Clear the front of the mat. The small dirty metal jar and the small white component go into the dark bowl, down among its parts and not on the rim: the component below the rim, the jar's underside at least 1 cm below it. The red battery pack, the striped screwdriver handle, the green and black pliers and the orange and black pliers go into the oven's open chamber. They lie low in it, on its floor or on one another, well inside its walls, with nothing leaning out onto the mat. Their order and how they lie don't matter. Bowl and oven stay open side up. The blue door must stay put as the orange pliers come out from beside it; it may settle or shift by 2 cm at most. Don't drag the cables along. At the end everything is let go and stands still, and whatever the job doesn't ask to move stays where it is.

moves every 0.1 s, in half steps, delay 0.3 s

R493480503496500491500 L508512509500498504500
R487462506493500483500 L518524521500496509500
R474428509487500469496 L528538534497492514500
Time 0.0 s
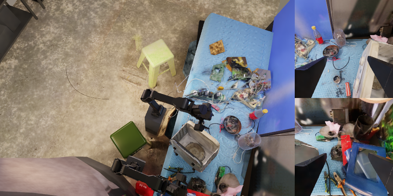C573 R556830198571563470461499408087 L605818303577554467461500408087

R462408514483500460500 L535546541499490518500
R446390521479500450483 L541562545499490522495
R437382525477500447489 L545568548499490522495
R425384533477500447483 L543578549500488524489
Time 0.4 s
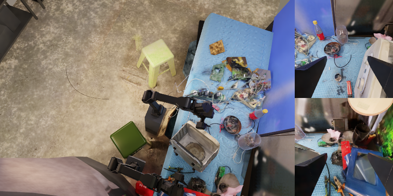C573 R553821199580550466461500408082 L609823308575559470465496406087

R416390537477500447492 L541584545501486523491
R406400539479500446481 L538592538503486523481
R402406540477500447493 L536596532502484521488
R394412546477500447482 L530600524506484519477
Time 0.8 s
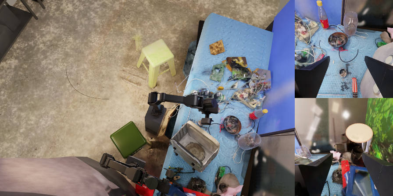C573 R543800202590517461460500408061 L616836317567569474473491404074

R388422548478502449494 L522600516507486517493
R386436549479500450483 L515598509509488516483
R385446547479500452494 L511590506509488511500
R399462544483502460491 L509578500508490509492
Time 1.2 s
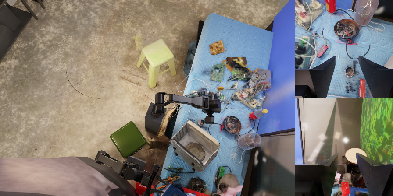C573 R524780210589477461460500408036 L622855323558580483485490402048

R406470540484502463500 L507570501508490509500
R425480533487500471500 L504556500507492506500
R436484528490498476500 L504548498504492505500
R456490519493500483500 L504536498504494505500
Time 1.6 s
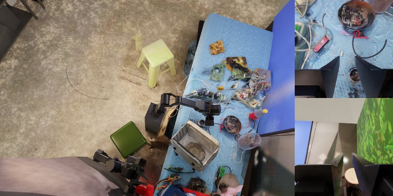C573 R499766221573440468460501408015 L624876325551586493494496400028

R467494514494500487500 L502526499
R485498506498500494500 L502512499
R494498502
R496498502
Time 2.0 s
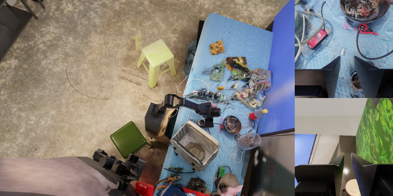C573 R488763225563428472460501408015 L625885325547588499499499400028

hold
hold
hold
hold
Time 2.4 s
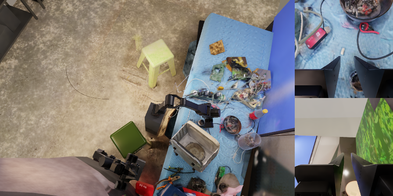C573 R487763226562426473460501408015 L625886325547588499499499400028

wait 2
L506518504500496500500
L513536510500492500500
L516544511500494500500
L514540507500496500500
L513534505
L514530503
L513524501
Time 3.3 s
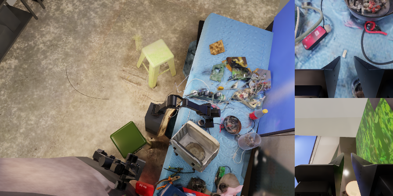C573 R487763226562426473460501408015 L627892326548588501503499400028

L511518500
L506510499
L503504501
hold
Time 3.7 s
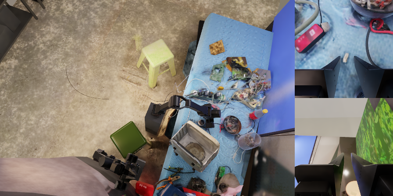C573 R487763226562426473460501408015 L630898327548588501503500400028

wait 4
L500504500
L500504500
L500504500
hold
L502508499
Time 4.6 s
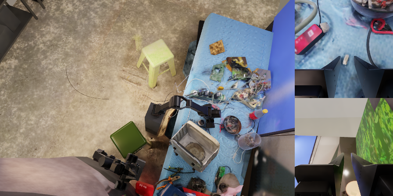C573 R487763226562426473460501408015 L630898327548588501503499400028

L503506501
L500504500
L498506501
L496504502
L496502500
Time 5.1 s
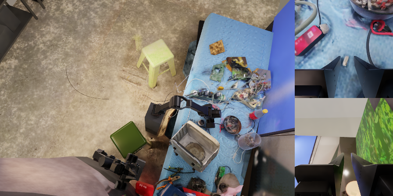C573 R487763226562426473460501408015 L631898326548588501503499400028

L496504500501500502473
L496504502501498502473
L499498503501498502487
L499498503501500502495
L500500504500500500495
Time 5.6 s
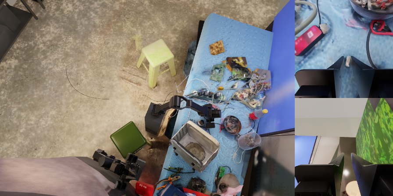C573 R487763226562426473460501408015 L631898326548588501503499400010

L500500500500500500495
hold
L500500500
L501504502
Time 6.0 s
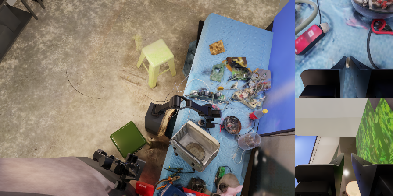C573 R487763226562426473460501408015 L631898327547588501504499400006

L500506500
L500500500
L500500500
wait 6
L492480501500500500506
L482460499
L496442486500504500500
L516432471500508500500
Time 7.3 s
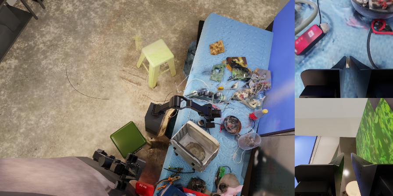C573 R486763226562426473460501408015 L630898327547588501504500400006

L549422448499514503500
L570420430500518504500
L580440424501520506500
L582460428501518508500
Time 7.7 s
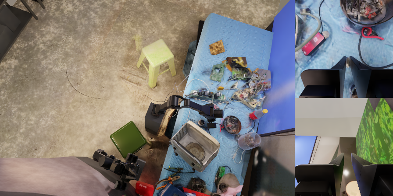C573 R486763226562426473460501408015 L632887323546589500500500400006

L570484439502516510500
L559490450501512506500
L541498465500510504500
L530498474499506503500
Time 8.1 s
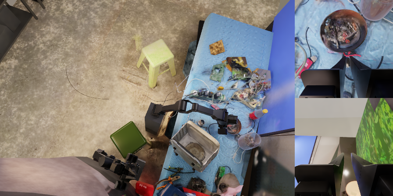C573 R486763226562426473460501408015 L647878309541591495487500401006

L514498487
L503498497
hold
hold
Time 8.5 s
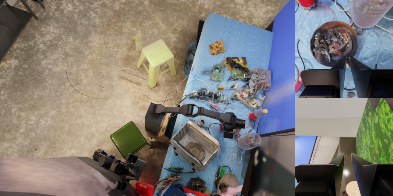C573 R486763226562426473460501408015 L655878302538592493481500402006

hold
L502496499
hold
hold
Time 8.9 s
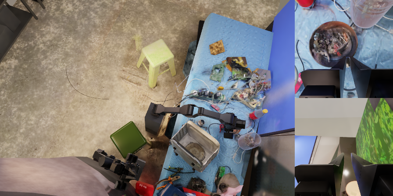C573 R486763226562426473460501408015 L655878302537593493481500402006

hold
hold
L506514499
L510528502
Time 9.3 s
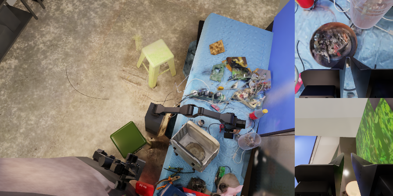C573 R486763226562426473460501408015 L655877302538592492481500402006

L514538503501500502500
L515540500
L517538499
L515538500503500501500
L512532502
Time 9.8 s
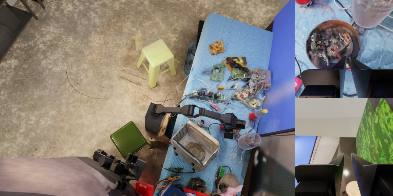C573 R486763226562426473460501408015 L657883302537593493482500402006

L509522500
L506510499500500500514
L503502501500500500511
L500500500500500500506
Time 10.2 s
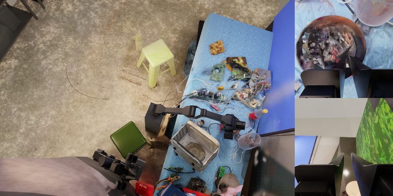C573 R486763226562426473460501408015 L660890302536593493481500402006

hold
hold
hold
hold
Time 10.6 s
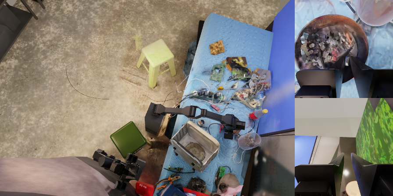C573 R486763226562426473460501408015 L660891303536593494482500402015

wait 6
L496478502
L490458502
L468444516499500498500
L451444528498502496500
L421464549496506495500
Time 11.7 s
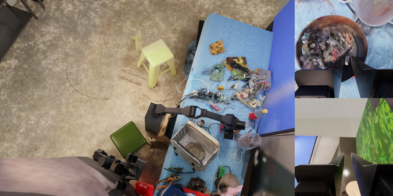C573 R486763226562426473460501408015 L660889303536593494482500402016

L400478565495508493500
L388500573494510492500
L388506573494508492500
L384516570492510492506
